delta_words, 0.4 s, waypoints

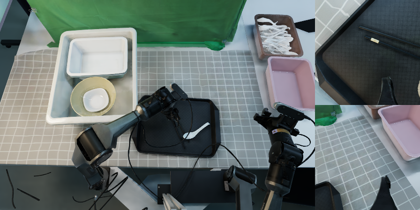R 435 668 236, 33 59 73, 91 0 -41, 53. L 54 784 293, 12 98 18, 67 6 -74, 37. Camera 943, 1 93 38, 100 -1 0

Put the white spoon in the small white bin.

R right 0 open 1 L right 157 down 86 near 55 tipnear 4 cw 11 tipright 1 open 1
